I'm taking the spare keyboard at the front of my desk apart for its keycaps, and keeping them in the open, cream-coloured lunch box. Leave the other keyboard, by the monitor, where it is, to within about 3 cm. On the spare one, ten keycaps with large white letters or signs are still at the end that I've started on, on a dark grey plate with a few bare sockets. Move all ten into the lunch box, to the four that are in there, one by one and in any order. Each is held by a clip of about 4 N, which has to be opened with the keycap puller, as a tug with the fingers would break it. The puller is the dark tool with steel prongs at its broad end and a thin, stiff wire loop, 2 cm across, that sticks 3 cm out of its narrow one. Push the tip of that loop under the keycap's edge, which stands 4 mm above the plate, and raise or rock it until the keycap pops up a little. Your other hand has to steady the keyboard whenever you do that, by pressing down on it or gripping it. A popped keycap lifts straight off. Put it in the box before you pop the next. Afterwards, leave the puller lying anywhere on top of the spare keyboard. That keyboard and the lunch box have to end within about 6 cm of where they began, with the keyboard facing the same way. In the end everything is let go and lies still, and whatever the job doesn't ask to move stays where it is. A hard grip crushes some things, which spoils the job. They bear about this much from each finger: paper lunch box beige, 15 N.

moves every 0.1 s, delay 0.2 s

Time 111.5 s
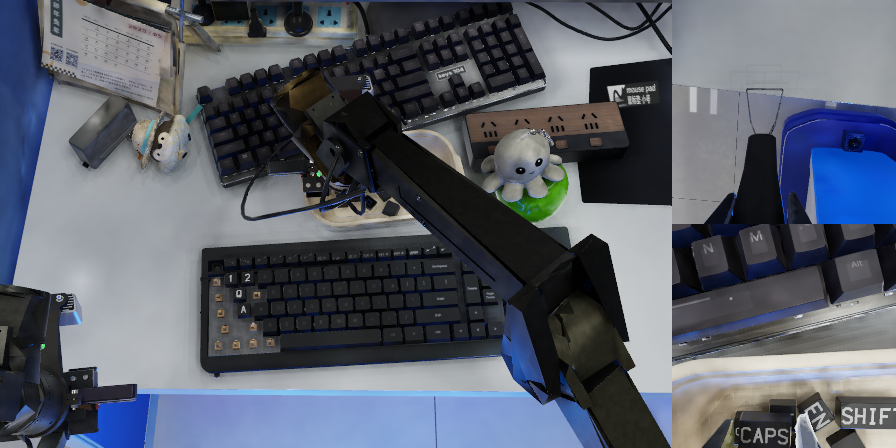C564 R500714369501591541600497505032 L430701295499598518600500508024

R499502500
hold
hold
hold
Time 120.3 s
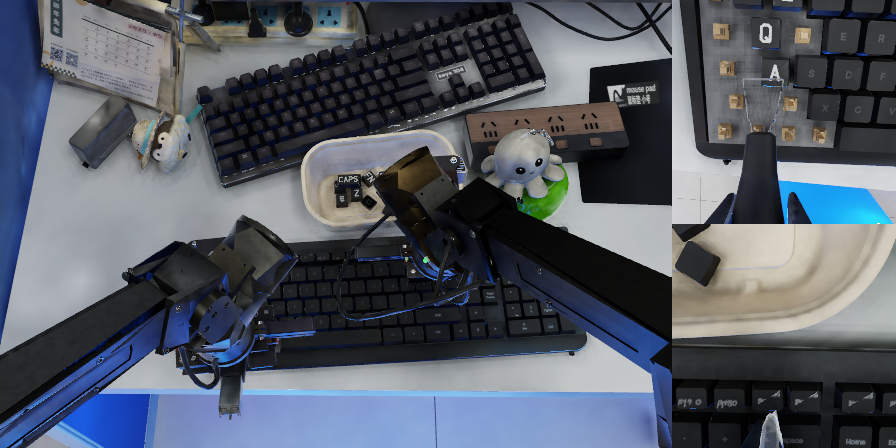C564 R524713341499595532600499506000 L470706311499599513600500508024

R502506497 L500502498
R501506497 L499502499
R501506497
R502506497
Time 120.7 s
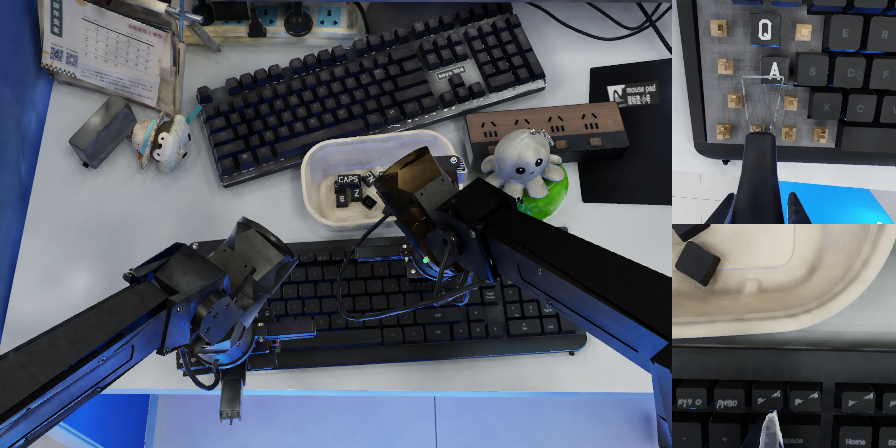C564 R524713341499595532600499506000 L470707310499599512600500508024

R502506497
R501506497
R501506497 L500496499
R502506497 L500492499
R502506497 L500489498
R501506497 L501487498
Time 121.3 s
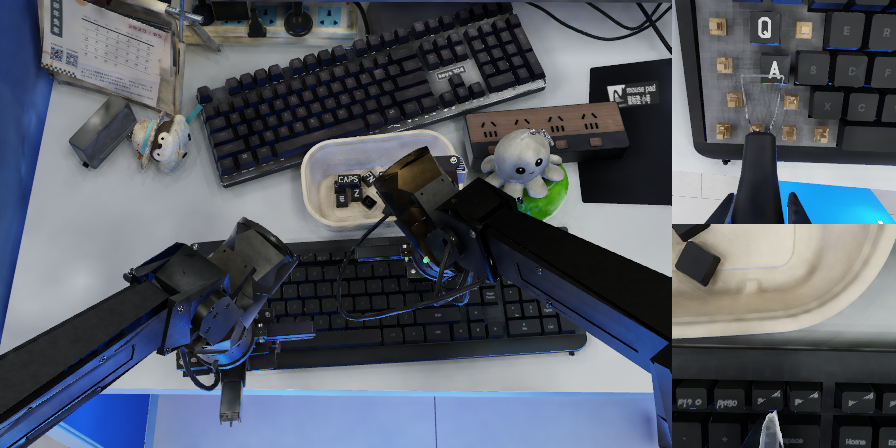C564 R524713341499595532600499506000 L470707310499599511600500508024

R501506497 L502489499498500498490
R502506497 L502491501495500498490
R502506497 L502493501493500498490
R501506497 L501494501493500499490
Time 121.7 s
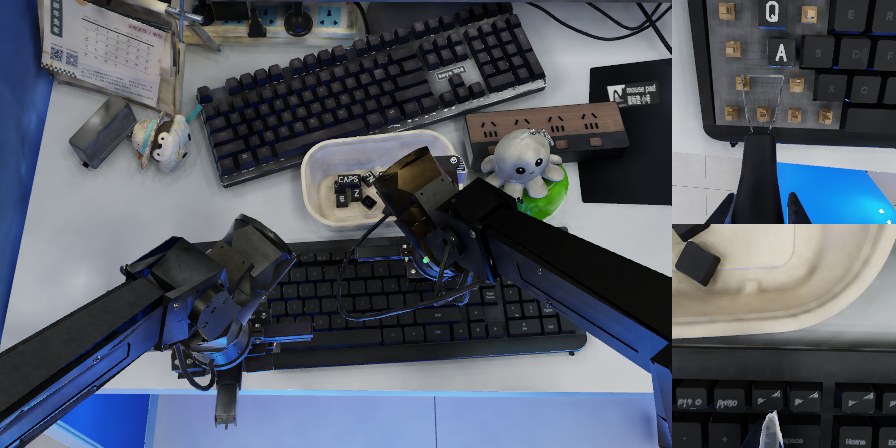C564 R524713341499595532600499506000 L470704308498600508600501507024

R501506497 L502494500493501499490
R502506497 L502494500493501499490
R502506497 L501496501496501499490
R502506497 L501498501
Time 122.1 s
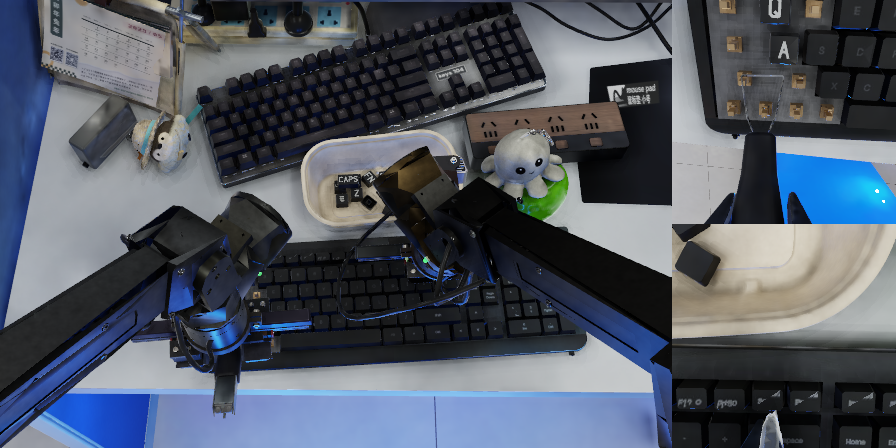C564 R524713341499595532600499506000 L470703309499600497600501508024

R501506497 L502500502
R501506497 L502502502
R502506497 L502501502
R501506497 L502499502
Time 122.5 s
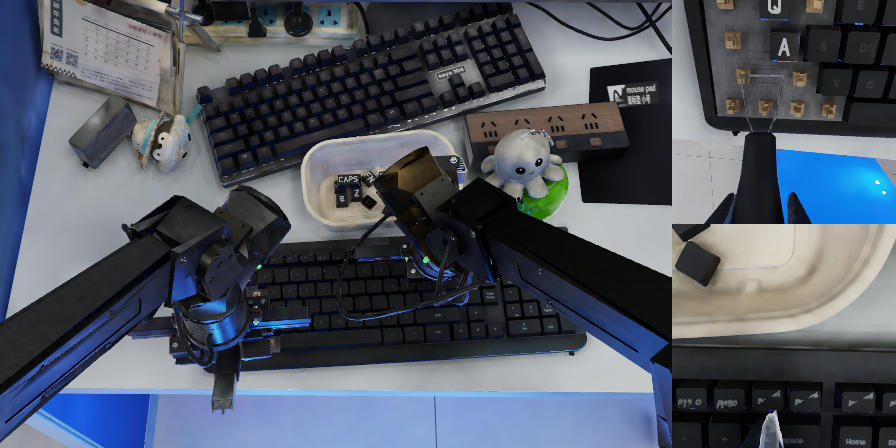C564 R524713341499595532600499506000 L469704309499600494600501508024

R501506497 L502497502
R502506497 L502497502
R502506497 L502497502
R501506497 L502497502
R501506497 L502497502
R502506497 L502498502
R501506497 L501498501
R501506497
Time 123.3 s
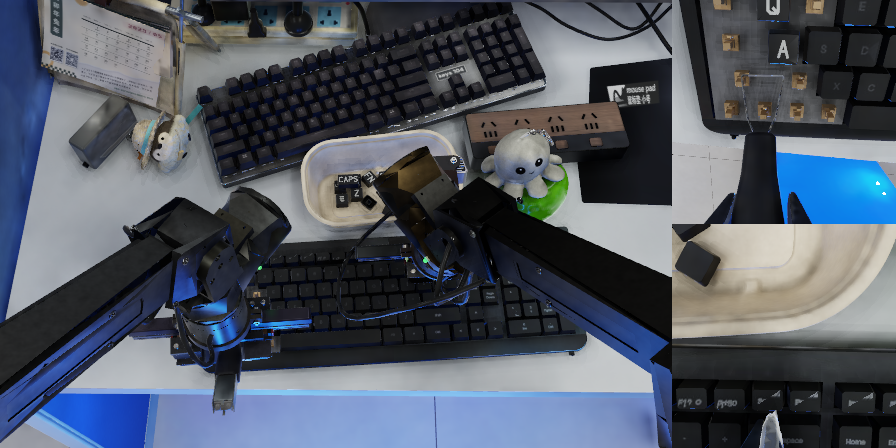C564 R524713341499595532600499506000 L470704309499600494600501508024

R502506497
R502506497
R501506497
R501506497 L501503500
R501506497 L501506499
R502506497 L501505499
R501506497 L500507499
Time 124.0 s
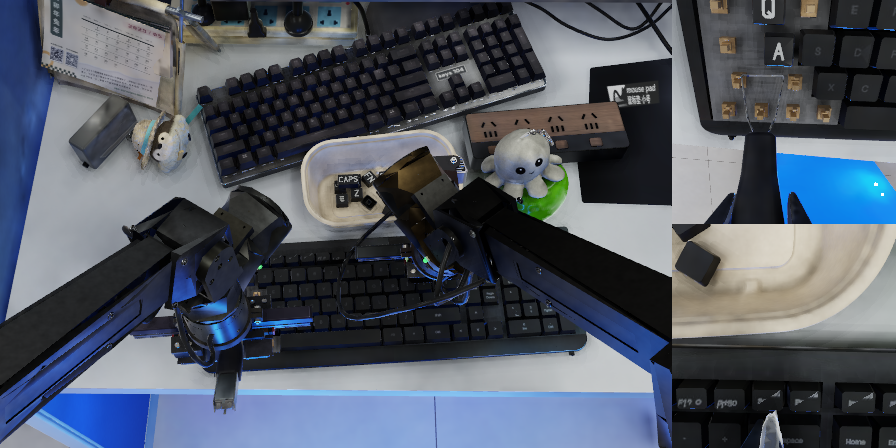C564 R524713341499595532600499506000 L470704309500600495600500507024

R501506497 L500509500
R502506497 L500507499
R501506497 L499506499
R501506497 L499506499
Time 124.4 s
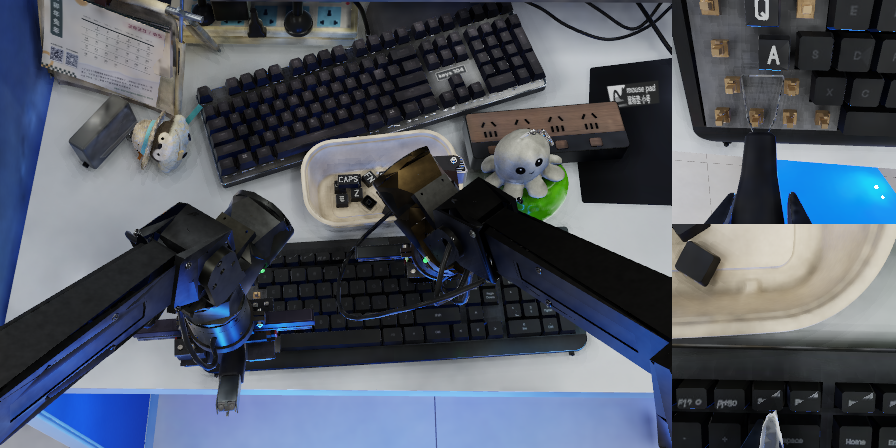C564 R524713341499595532600499506000 L470705309500600495600500507024

R501506497 L499505499
R502506497 L499503500
R501506497 L499503499
R501506497 L499503499
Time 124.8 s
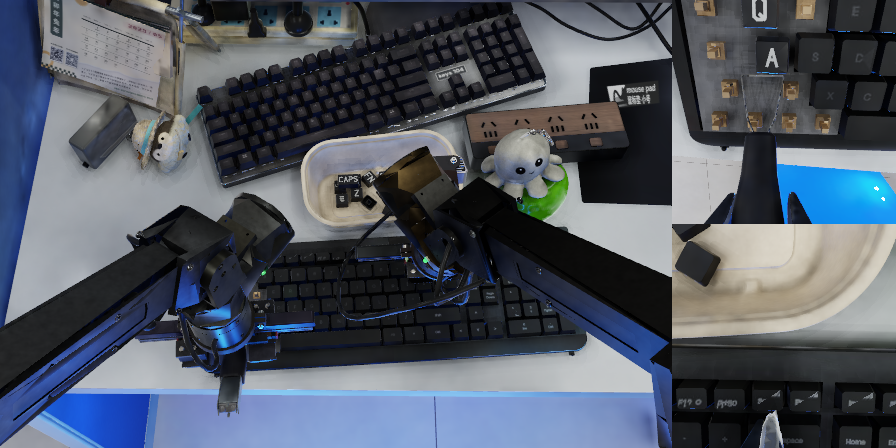C564 R524713341499595532600499506000 L471707309500600496600500507024

R502506497 L499502499
R502506497
R501506497
R501506497
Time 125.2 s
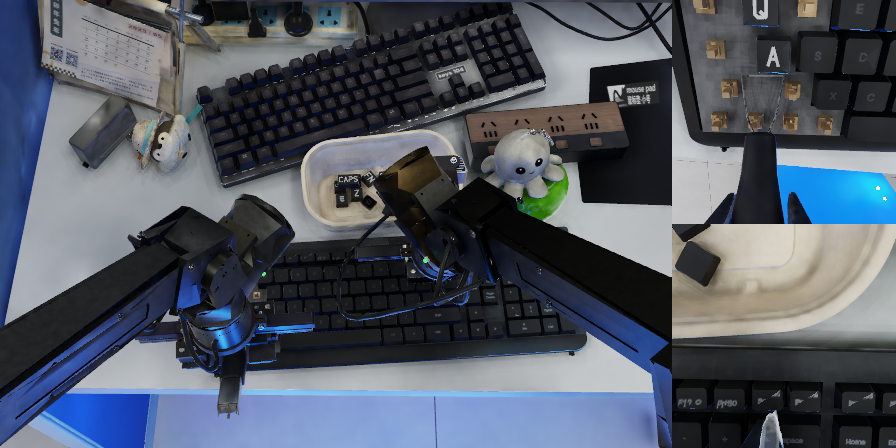C564 R524713341499595532600499506000 L470707309500600495600500507024

R502506497 L500500501
R502506497 L500500503
R501506497 L500500504
R501506497 L500500505
R502506497 L500500505
R502506497 L500500505
R501506497 L500500503500500498490
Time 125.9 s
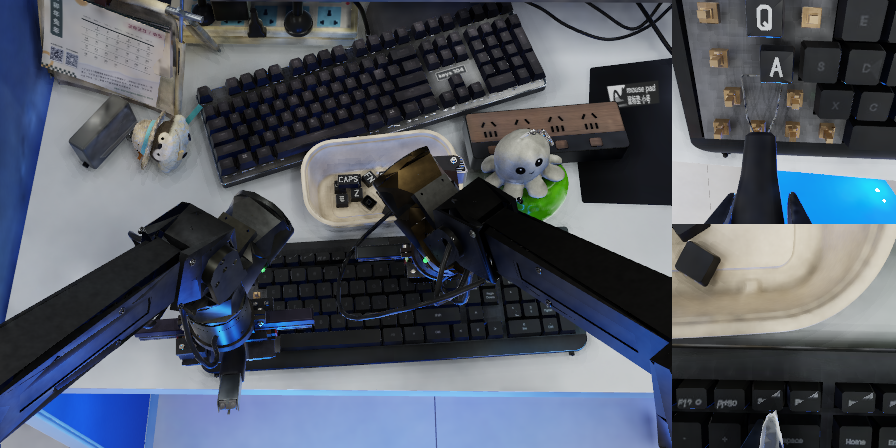C564 R524713341499595532600499506000 L470708310500600495600501508024

R501506497 L500500502500500497490
R502506497 L499500502501501494490
R501506497 L498500502502501491490
R501506497 L498500502502500490490
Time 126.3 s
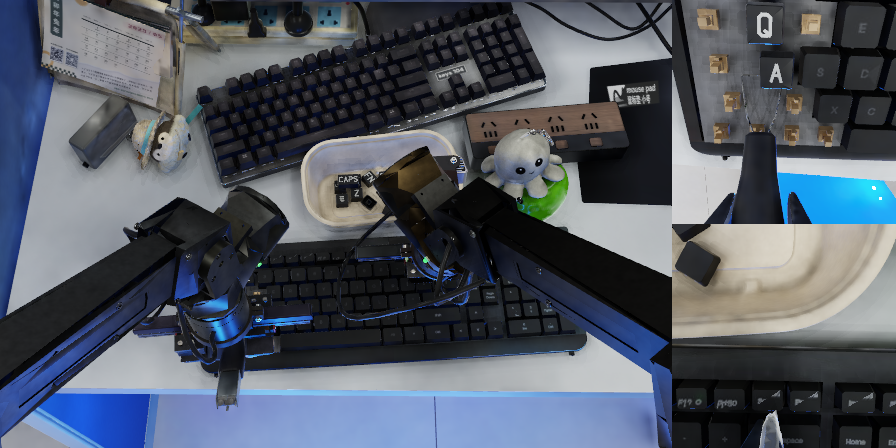C564 R524713341499595532600499506000 L470708311502600494600498508024

R502506497 L498499502501500490490
R502506497 L498499502501500490490
R501506497 L498500502502501490490
R502506497 L499500501502501494490
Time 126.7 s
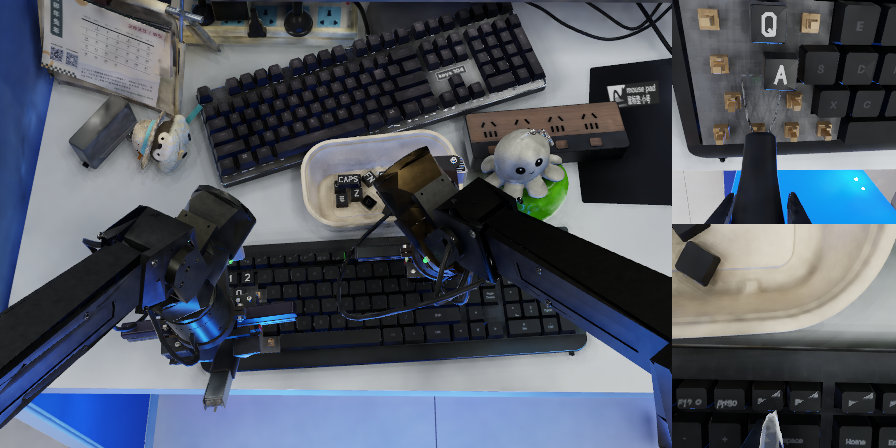C564 R524713341499595532600499506000 L469707311515599495599485508024

R502506497
R502506497
R501506497
R501506497
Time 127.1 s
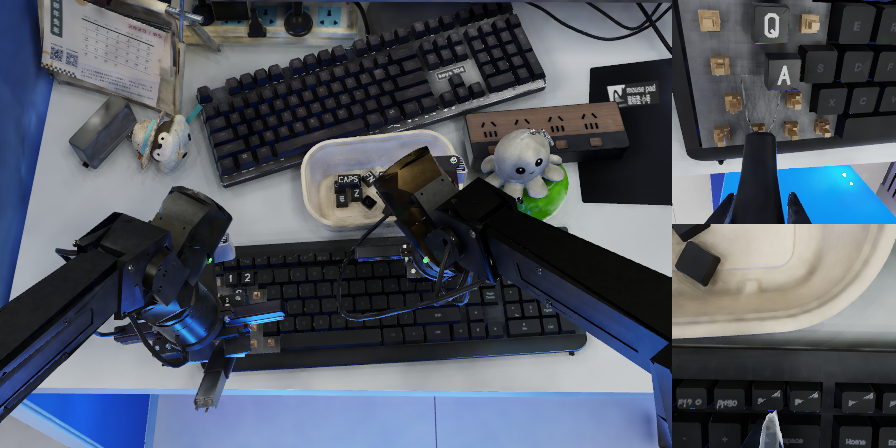C564 R524713341499595532600499506000 L468707311522598496597479508024

R502506497
R502506497
R501506497
R501506497 L501500499500500504490
R502506497 L503500497500500508490
R502506497 L503500494499500510490
R501506497 L501500491498499511490
